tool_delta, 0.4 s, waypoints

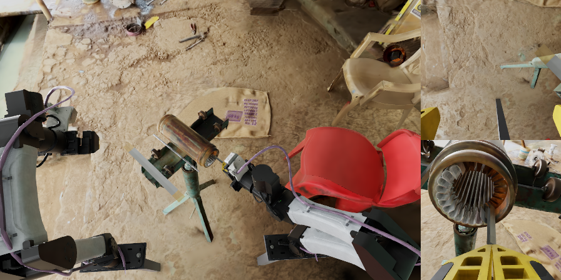R 46 742 348, -67 31 68, 65 -21 73, 0. L -396 591 342, -2 91 42, 100 0 7, 94. Camera 1583, -1 86 52, 100 1 0

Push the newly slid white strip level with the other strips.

R506500505500502500500 L500500500
